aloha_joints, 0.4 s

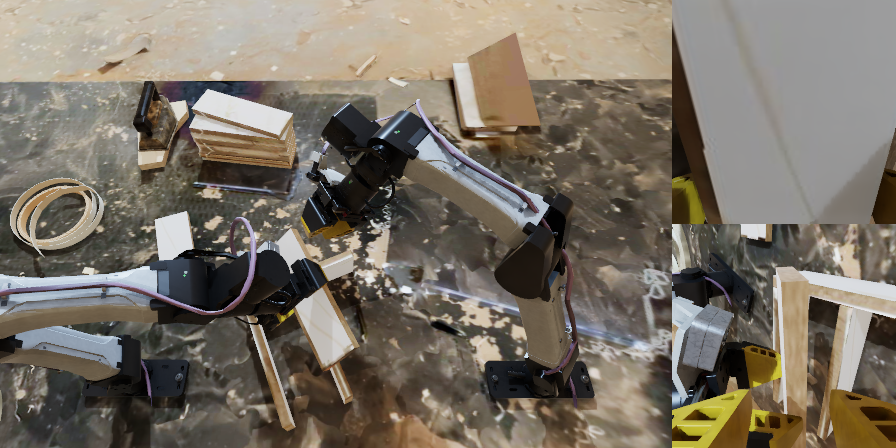R joints 52 122 127 -76 -38 31, 207 28 238, -32 59 -74, 33 -66 -68, 40. L joints -76 76 56 -29 -10 -100, 115 54 173, 33 -59 -74, 33 -66 67, 79. Camera -155 -11 859, 52 1 -85, 1 -100 -1
[-1.325, 1.332, 0.983, -0.507, -0.172, -1.738, 0.84, 0.904, 2.122, 2.215, -1.320, -0.669, 0.545, 0.43]

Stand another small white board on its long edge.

[-1.327, 1.308, 0.998, -0.470, -0.181, -1.735, 0.70, 0.905, 2.122, 2.215, -1.320, -0.667, 0.549, 0.42]
